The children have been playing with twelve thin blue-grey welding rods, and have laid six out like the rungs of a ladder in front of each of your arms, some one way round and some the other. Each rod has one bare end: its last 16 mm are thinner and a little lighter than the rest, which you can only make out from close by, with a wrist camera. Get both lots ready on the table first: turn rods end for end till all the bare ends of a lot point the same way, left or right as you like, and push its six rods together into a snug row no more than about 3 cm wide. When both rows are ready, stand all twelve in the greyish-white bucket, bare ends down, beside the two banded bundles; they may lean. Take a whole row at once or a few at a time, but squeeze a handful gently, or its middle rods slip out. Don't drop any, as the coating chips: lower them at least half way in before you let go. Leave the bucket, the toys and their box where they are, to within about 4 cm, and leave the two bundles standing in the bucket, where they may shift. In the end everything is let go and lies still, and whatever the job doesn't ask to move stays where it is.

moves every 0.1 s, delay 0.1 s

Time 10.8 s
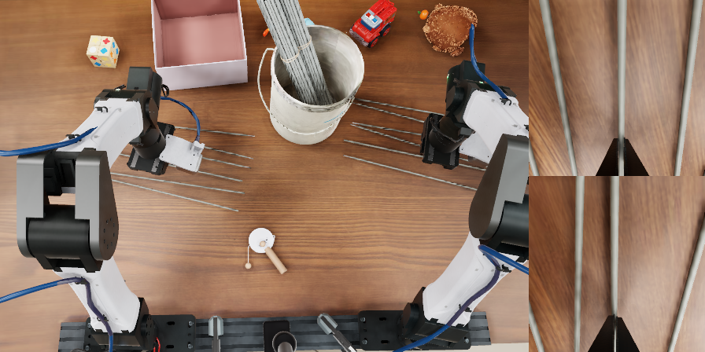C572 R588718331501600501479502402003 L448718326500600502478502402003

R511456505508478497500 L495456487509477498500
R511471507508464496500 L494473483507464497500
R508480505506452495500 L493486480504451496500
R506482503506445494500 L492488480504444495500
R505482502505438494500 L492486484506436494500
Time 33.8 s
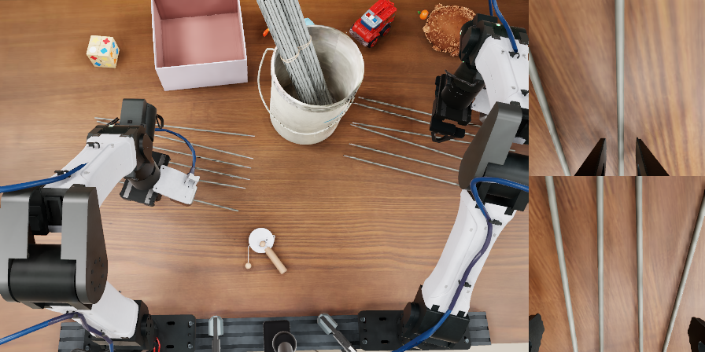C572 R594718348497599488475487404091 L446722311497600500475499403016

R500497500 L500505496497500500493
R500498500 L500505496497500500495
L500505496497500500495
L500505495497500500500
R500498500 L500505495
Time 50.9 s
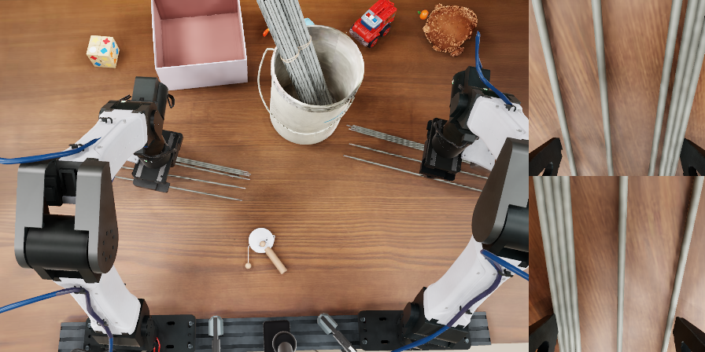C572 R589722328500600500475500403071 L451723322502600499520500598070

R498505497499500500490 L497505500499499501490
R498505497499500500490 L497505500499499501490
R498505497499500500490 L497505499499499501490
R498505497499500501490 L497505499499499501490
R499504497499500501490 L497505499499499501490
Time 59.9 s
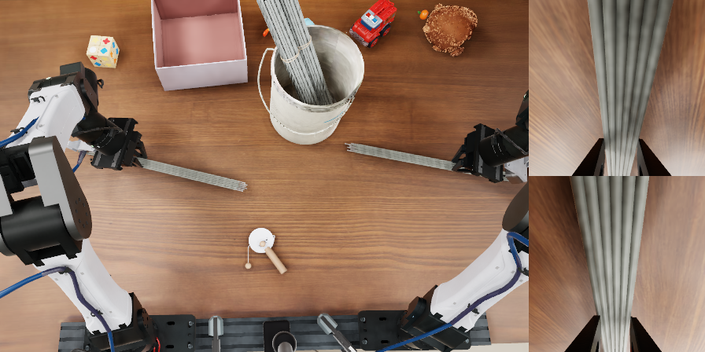C572 R600715325468595506480500402020 L440713325535593493522499598019

R506430521522481484500 L519430524525515504500
R501433519522478483500 L523428522527517504500
R494428522524474481500 L529420523532520504500
R490423524526472480500 L534412524536523504500
R487419525528470478500 L540403524541526504500
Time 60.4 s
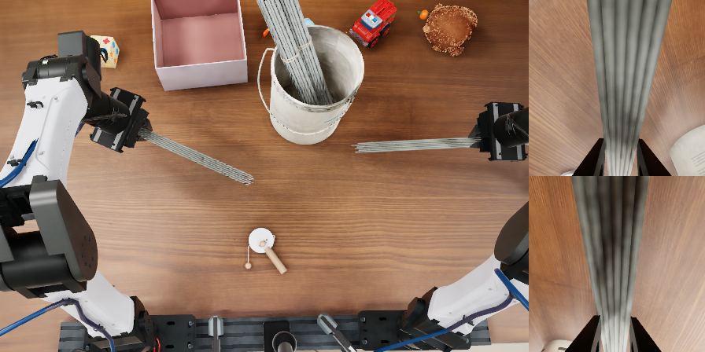C572 R600697331481596520507521403019 L448693332532594511541476588019

R485417524528469477500 L544397525544528503500
R482411526531466475500 L548390520547528503500
R480405527534465473500 L550386516548528502500
R475397524537463471500 L551381508549528502500
R471391520538463471500 L551378503549528502500
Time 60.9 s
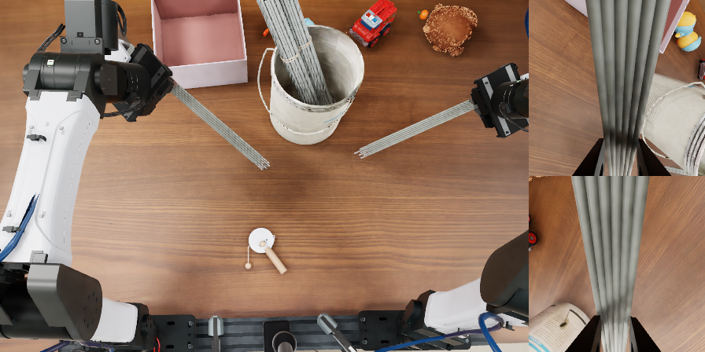C572 R593675340493590543551541424019 L465662341537581546567443547019

R468387514538463470500 L550376495549528503500
R467387510538464471500 L549375489550527504500
R464386504539465471500 L546389489547526506500
R462385500539466472500 L544402489544525507500
R459387494538466474500 L542422492540524510500
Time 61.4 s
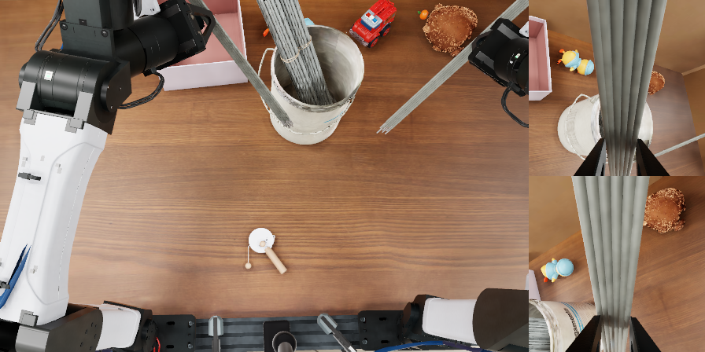C572 R580640349492565576591536479019 L486623345555548569577439482018

R458389490538467475500 L543437496537524513500
R457403492535468478500 L540451495534521514500
R455415495532468481500 L536455491533519514500
R454432499527469485500 L530456486531517513500
R453448505522470488500 L527454483531516512500
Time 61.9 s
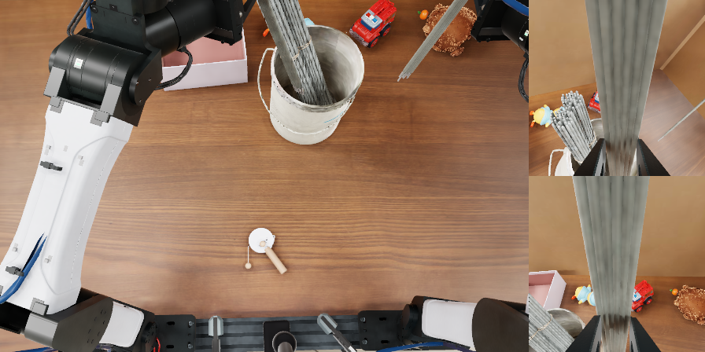C572 R568615353476541588597514520019 L500614348565535568576462447019

R450461504518471492500 L523458483528514511500
R448462499517472495500 L520462484525512510500
R451460491516474498500 L518465485523511508500
R454460486515477500500 L516467486522510507500
R458465485513480502500 L511468486518508504500
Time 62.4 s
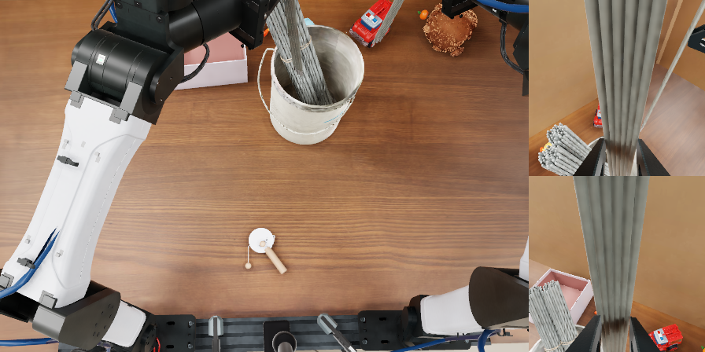C572 R551610360452532581586504550019 L508610347570531565570488430019

R460472487510482503500 L506468486514505501500
R473474486509487502500 L503467486511504498500
R485473485508491502500 L503466486510503497500
R493470484509495501500 L503467486509503497500
R495469484509496501500 L503467486509503497500
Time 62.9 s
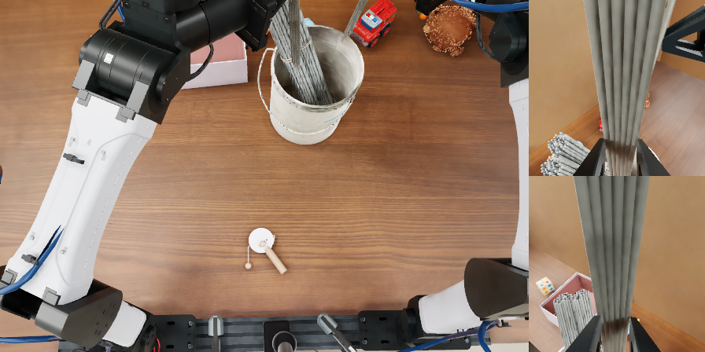C572 R541610361440529574578504562019 L510610347571531564568495427019

R495470485509496501500 L502467486509503497500
R495470485508496501500 L502468486509503496500
R495471484508496501500 L502468486508503496500
R495471484508496501500 L502469486508503497500
R495471484508496501500 L502470486507503497500
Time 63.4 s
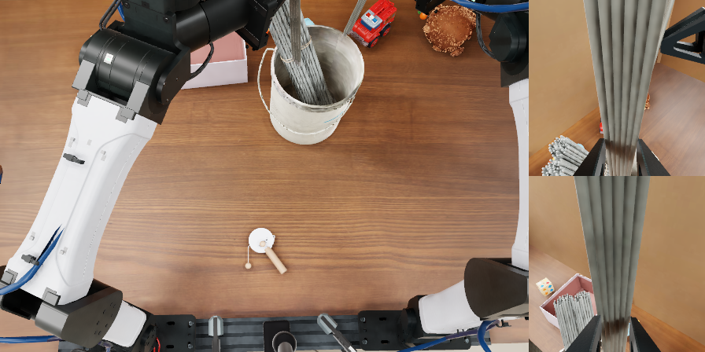C572 R541609361439528574578504562019 L510610347571530564568496427019

R495471484508496501500 L502470486507503497500
R495471484508496501500 L502470486507503497500
R496473485508497501500 L502470485507503497500
R498478487506498500500 L502470485507503497500
R499483488505499500500 L501474487506502497500
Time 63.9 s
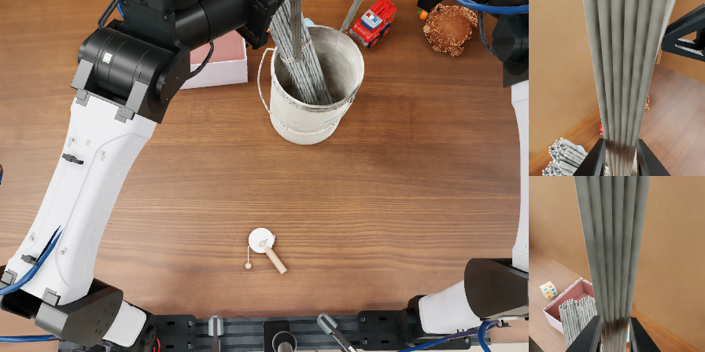C572 R540606360437525574577503564019 L510608346571529564568497426019

R499485489504499500500 L501478488506502497500
R500488490503499500500 L500478488506502497500
R500488491503500500500 L500479488505502498500
R500488491503500500500 L500479488505502498500
R501488491503500499500 L500479488505501498500
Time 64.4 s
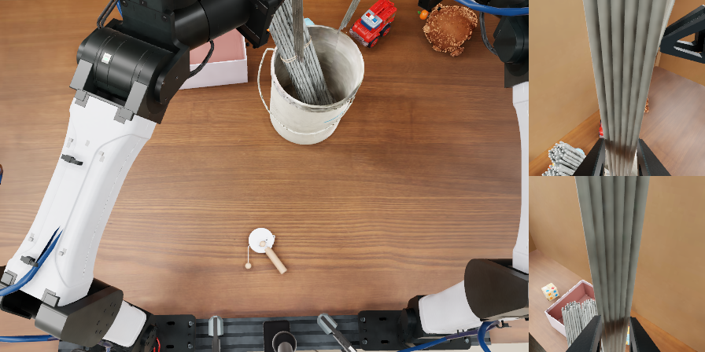C572 R540605359436524573576502565019 L510607346572528564567497426019

R501488491503500499500 L500479488505501498500
R501488491503500499500 L500479488505501498500
R501491492 L499479489505501498500
R501491492 L499479489505501498500
R501492492 L499479489505501498500
R501491492 L499479489505501498500
R501492492 L499479489505501498500
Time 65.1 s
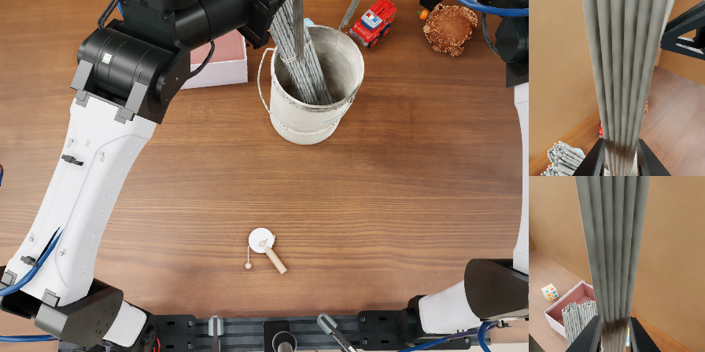C572 R540604359436524573576501565019 L511607346572528564567497426019

R501492493 L499480489505501498500
R501492493 L499484490504501498500
R501492493 L498486492503501498500
R501492493 L498488493503500498500
R501492493 L498488493503500498500
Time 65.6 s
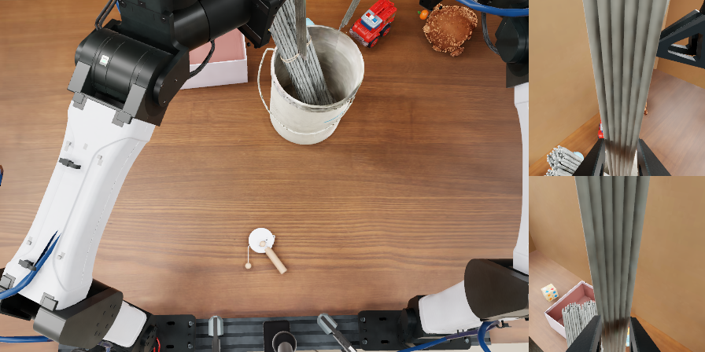C572 R540604359436524573576501565019 L511605345572526564566498425019

R501492493 L498489493503500498500
R501493494 L498489494503500499500
R501493495 L498490494
R501495496 L498491495
R501497497 L498491495
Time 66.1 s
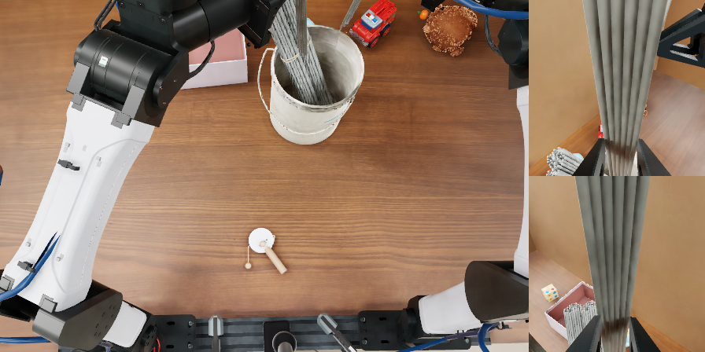C572 R540603358436523574576500565019 L511605345573526564566498425019

R501497497 L497491495
R501497497 L497491495
R501497497 L497491495
R501497497 L497491495
R499503495 L496496492
R498508493 L494502489
R497520493500501498500 L496514490501500501500
R495532497498501497500 L499528494
R494550507495501496500 L505547503496500504500
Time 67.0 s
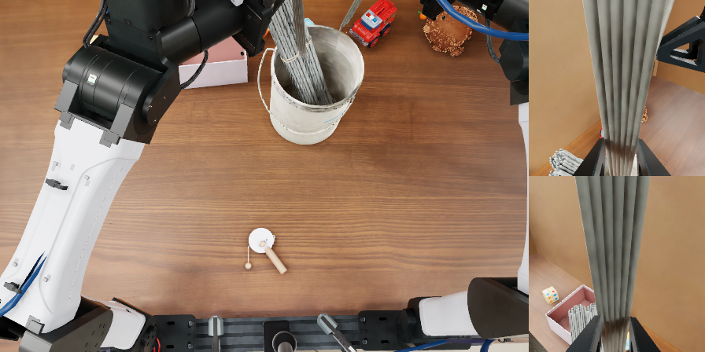C572 R539602354436520574575497566019 L509603341573521565566501425019

R496562515493502495500 L508560508494500506500
R497578524489503494500 L508569510493499507500
R499588529488503494500 L506572510493498508500
R500588525490502495500 L502572507494498506500
R501593522490502496500 L500570505496498505500
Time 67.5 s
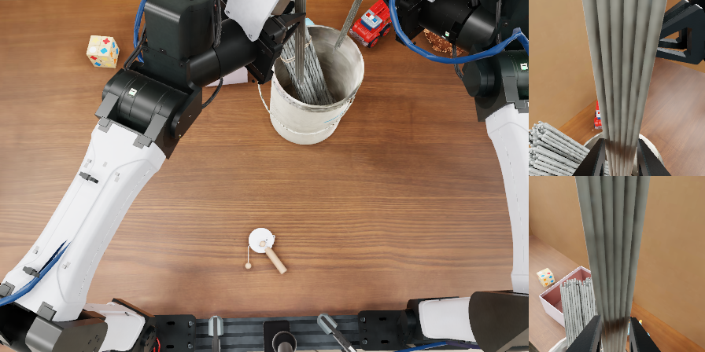C572 R537621358437526573575496566019 L513624343573529562565501424019

R502598518488502497500 L497568502497498503500
R502599516487502498500 L495565500498498502500
R503589512488502499500 L494564499496498502500
R504580508489502500500 L494565500495498502500
R505564505491502500500 L494560501495498502500
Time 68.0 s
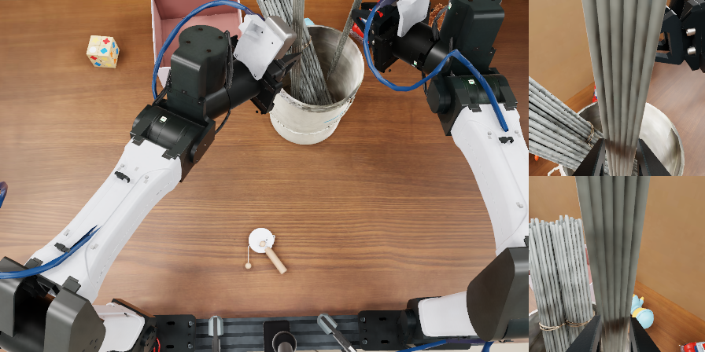C572 R537650363438532571575498566019 L513649344572530562565502424019

R506556504491502501500 L494560502493499502500
R505549503491501501500 L494554502493499502500
R504546502491501501500 L494548500493499501500
R504539503492501502500 L493536501495499501500
R505534504493501502500 L493527502496499500500
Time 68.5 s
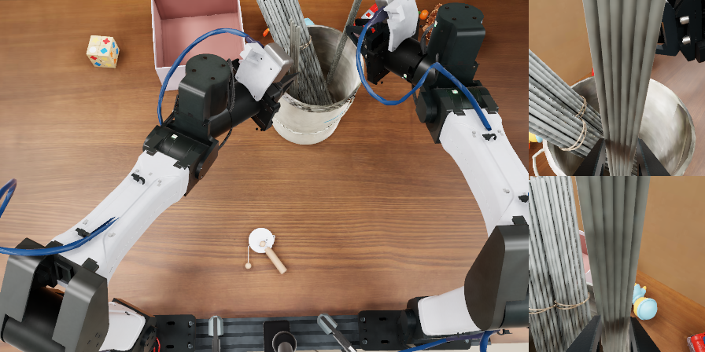C572 R537658364438532571575499566019 L513659343573529562565502424019

R505532503493501502500 L494525503495499500500
R505532501492501502500 L494526502494499501500
R504531500492501502500 L494527502494499501500
R504531500492501501500 L494526502494499501500
R504531501492501501500 L494526502493499501500
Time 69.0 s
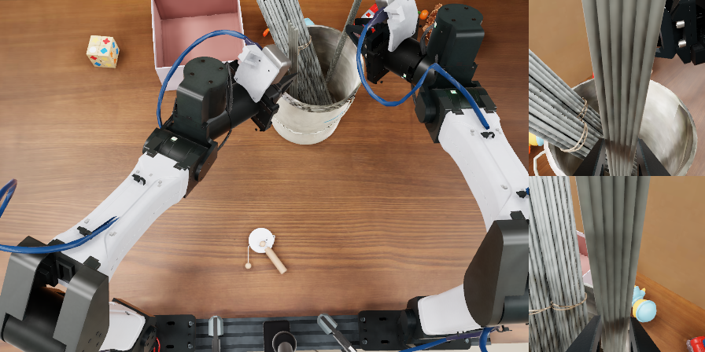C572 R537658365437531571575498567019 L513659343573527563565503424019

R504531501492501501500 L494527502493498502500
R504531501492501501500 L494527502493498502500
R504531501492501501500 L494526502493498502500
R504531500492501501500 L494526502493498502500
R504527500493501501500 L494526502493498502500
R503515500496501501500 L494526502493498502500
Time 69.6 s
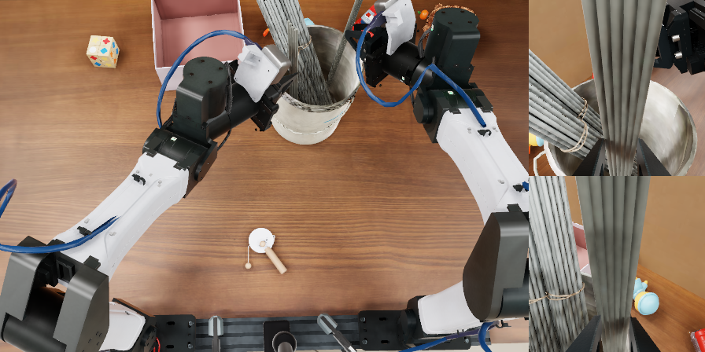C572 R537663365437534570575501566019 L513659343573527563565503424019

R501507500 L494526502493498502500
R501506499 L495524501494498501500
R501507499 L496516501496499501500
R501507499 L498506501
R501506499 L498500501
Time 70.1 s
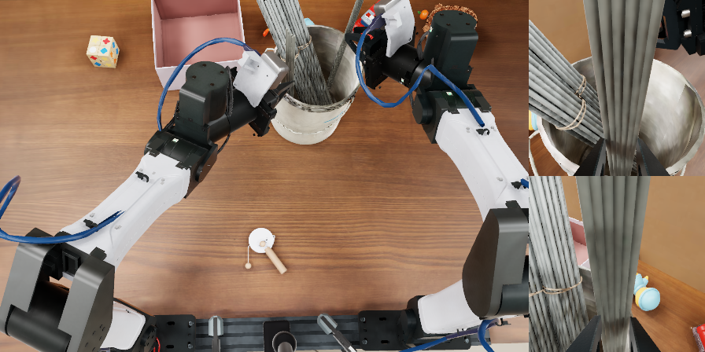C572 R538664365437535570575502566019 L512666343572532562565500424018

R501506499
R501505499
R501505500
R501505500
R501504500
R501504500
R501504500
R501504500
R500504500
R500503500
R500503500
